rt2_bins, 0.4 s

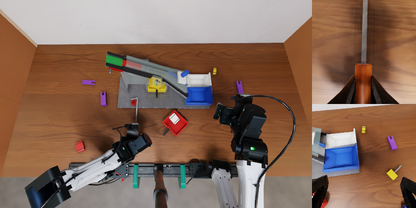R 258 -295 237, 75 -13 -65, -18 -98 0, 96. L 163 126 34, 49 0 -87, -1 -100 -1, 20. Camera 49 9 891, 32 1 -95, 0 -100 -1

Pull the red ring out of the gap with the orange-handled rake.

0 128 128 128 128 128 128 0 128 128 128 128 127 128 211
